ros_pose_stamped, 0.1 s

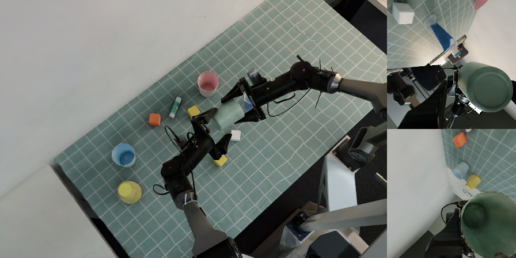R 338 -29 224, 31 87 -40, -78 -1 -63, 72. L 330 28 224, 20 -93 -30, 78 -3 62, 90. Camera 150 282 1161, 22 -19 -96, -65 -76 0
right_pose: {position: {x: 0.3383, y: -0.0294, z: 0.2243}, orientation: {x: -0.700, y: 0.456, z: 0.129, w: 0.534}}
right_gripper: {position: 0.0722}
left_pose: {position: {x: 0.3301, y: 0.0278, z: 0.2243}, orientation: {x: 0.693, y: 0.411, z: -0.191, w: 0.560}}
left_gripper: {position: 0.0896}

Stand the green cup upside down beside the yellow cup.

right_pose: {position: {x: 0.3383, y: -0.0294, z: 0.2243}, orientation: {x: -0.700, y: 0.457, z: 0.130, w: 0.534}}
right_gripper: {position: 0.0314}
left_pose: {position: {x: 0.3362, y: 0.0179, z: 0.2272}, orientation: {x: 0.690, y: 0.416, z: -0.185, w: 0.562}}
left_gripper: {position: 0.0904}
